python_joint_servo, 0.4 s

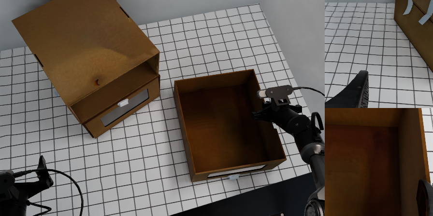R joints -20 86 -45 42 19 -53, 366 -390 116, 64 -6 -77, -6 -100 3, 4. L joints 0 50 -43 -1 28 1, 288 316 272, 86 6 -51, 6 -100 -2, 100. Camera 85 11 968, 37 -8 -92, -22 -98 0
right.servo_j([-0.348, 1.506, -0.788, 0.735, 0.324, -0.921])
right.gripper.move(0.004)
left.servo_j([0.004, 0.876, -0.745, -0.018, 0.488, 0.015])
left.gripper.move(0.100)

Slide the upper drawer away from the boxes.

right.servo_j([-0.288, 1.691, -1.018, 0.548, 0.323, -0.708])
right.gripper.move(0.000)
